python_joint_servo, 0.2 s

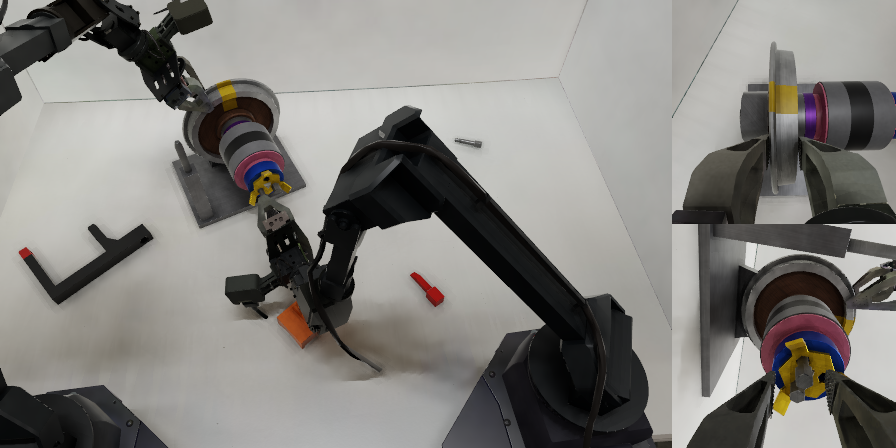R joints 60 49 34 42 -85 -104, 343 41 99, 95 32 -1, -4 14 99, 31. L joints -7 31 -11 -31 62 77, 514 124 182, 13 -47 -87, -95 -30 2, 23. Camera -119 -3 715, 56 -8 -83, -15 -99 -1
right.servo_j([1.048, 0.863, 0.598, 0.728, -1.483, -1.811])
right.gripper.move(0.031)
left.servo_j([-0.124, 0.533, -0.200, -0.544, 1.074, 1.342])
left.gripper.move(0.023)

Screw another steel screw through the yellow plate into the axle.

right.servo_j([1.038, 0.866, 0.582, 0.724, -1.479, -1.824])
right.gripper.move(0.032)
left.gripper.move(0.001)
